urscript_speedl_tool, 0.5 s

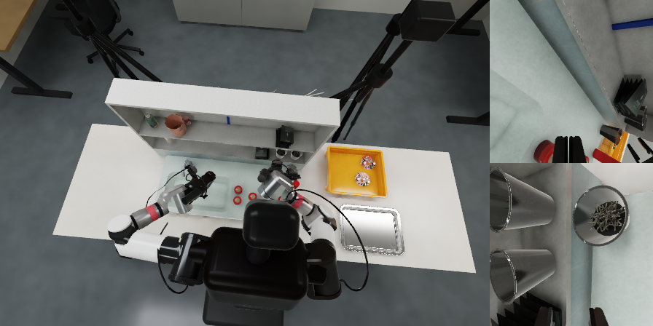R 193 1129 360, 26 80 54, -8 58 -81, 26. L -165 1133 316, 34 61 71, 48 -77 42, 0. Camera 1331, 1 95 32, 100 -1 0

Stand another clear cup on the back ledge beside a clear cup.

speedl(in_tool([-0.023, -0.037, -0.002, 0.00, -0.21, 0.88]), a=5) # right
rq_move(99) # right
speedl(in_tool([0.000, 0.000, 0.000, 0.00, 0.00, 0.00]), a=5) # left
rq_move(255) # left
